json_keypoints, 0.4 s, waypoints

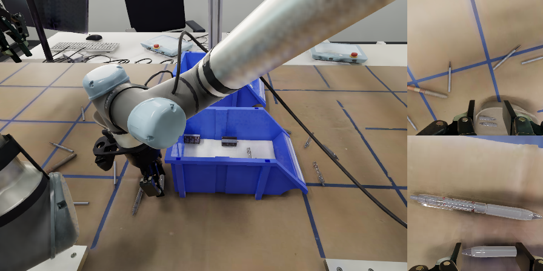R 292 121 13, 3 -17 -98, 99 14 1, 63. L 530 522 254, 0 -23 -97, 97 -26 6, 34. Camera -68 -18 508, 74 5 -67, 5 -100 -2
{"right": {"points": [288.1, 141.8, 131.1, 250.7, 115.4, 12.6, 332.8, 127.1, 13.2]}, "left": {"points": [530.7, 549.3, 370.9, 556.1, 515.3, 255.6, 504.3, 529.0, 252.6]}}

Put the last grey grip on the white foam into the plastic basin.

{"right": {"points": [290.9, 145.2, 167.5, 257.7, 122.5, 49.3, 327.1, 125.9, 49.5]}, "left": {"points": [530.7, 549.4, 370.9, 556.0, 515.3, 255.5, 504.4, 529.0, 252.6]}}
